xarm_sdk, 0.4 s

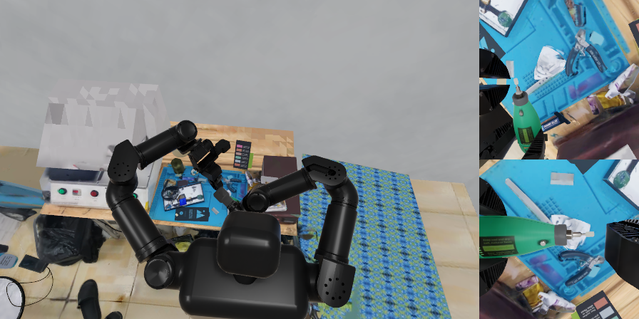R 317 29 85, 44 4 -90, 72 -62 32, 48. L 376 131 150, -18 -25 -95, -54 -79 31, 7. Camera -111 25 1190, 52 2 -85, 8 -100 3
right.set_servo_cartesian([316.5, 29.5, 84.7, 160.2, -17.5, 55.3])
right.set_gripper_position(429)
left.set_servo_cartesian([375.9, 131.2, 150.4, 162.2, 0.6, -34.5])
left.set_gripper_position(60)

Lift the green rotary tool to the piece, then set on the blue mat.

right.set_servo_cartesian([319.2, 30.4, 87.7, 159.9, -18.0, 55.2])
right.set_gripper_position(21)
left.set_servo_cartesian([375.8, 130.9, 150.4, 162.2, 0.6, -34.5])
left.set_gripper_position(0)
